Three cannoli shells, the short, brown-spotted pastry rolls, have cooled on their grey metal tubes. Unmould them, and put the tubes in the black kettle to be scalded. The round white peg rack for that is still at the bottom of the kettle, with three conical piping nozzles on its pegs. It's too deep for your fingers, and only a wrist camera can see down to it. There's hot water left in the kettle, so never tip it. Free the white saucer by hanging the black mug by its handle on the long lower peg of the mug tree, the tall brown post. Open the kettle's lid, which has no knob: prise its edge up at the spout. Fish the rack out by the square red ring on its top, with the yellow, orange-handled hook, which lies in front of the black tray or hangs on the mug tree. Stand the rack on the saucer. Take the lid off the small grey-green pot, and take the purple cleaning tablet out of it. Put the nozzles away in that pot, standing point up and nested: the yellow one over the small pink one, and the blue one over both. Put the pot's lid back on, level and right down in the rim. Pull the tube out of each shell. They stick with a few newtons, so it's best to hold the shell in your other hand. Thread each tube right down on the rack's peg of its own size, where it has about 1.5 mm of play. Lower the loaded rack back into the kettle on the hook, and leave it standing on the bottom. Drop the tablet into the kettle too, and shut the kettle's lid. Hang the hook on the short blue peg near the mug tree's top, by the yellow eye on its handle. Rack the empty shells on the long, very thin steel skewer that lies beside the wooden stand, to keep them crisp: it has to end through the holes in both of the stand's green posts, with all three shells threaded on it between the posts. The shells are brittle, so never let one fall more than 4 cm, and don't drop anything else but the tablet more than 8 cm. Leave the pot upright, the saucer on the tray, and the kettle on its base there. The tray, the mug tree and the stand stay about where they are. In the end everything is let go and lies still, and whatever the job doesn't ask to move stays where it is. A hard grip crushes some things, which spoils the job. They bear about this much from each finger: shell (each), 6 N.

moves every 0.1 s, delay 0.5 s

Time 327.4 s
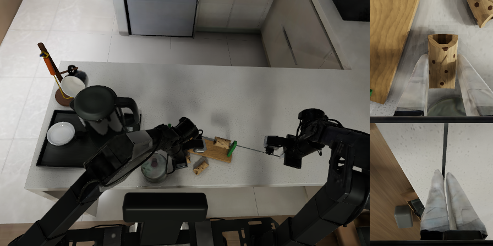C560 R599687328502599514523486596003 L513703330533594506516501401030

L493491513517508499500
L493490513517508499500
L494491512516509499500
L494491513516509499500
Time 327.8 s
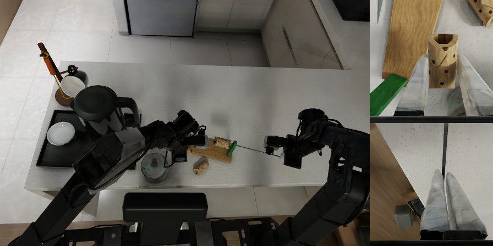C560 R599687328502599514523486596003 L513695335537591521504522402030

L495491516516508499500
L496491516515507499500
L497494511510504499500
L499497509504501499500
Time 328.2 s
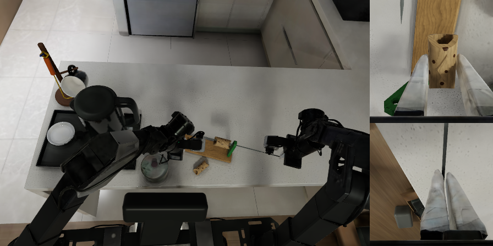C560 R599687328502599514523486596003 L511691340541583536491544411030

L502499509
L503499511
L503500510501501500500
L503500509
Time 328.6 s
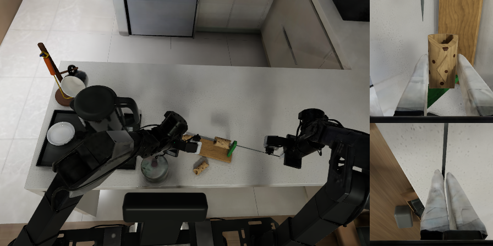C560 R599687328502599514523486596003 L510689345547575547482560422030

L503500508
L503500508
L502500506
L501499504
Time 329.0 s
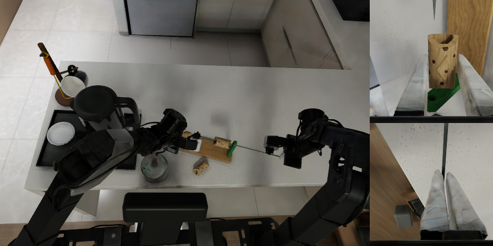C560 R599687328502599514523486596003 L511688348547574548481561423030

L500499502
hold
hold
hold
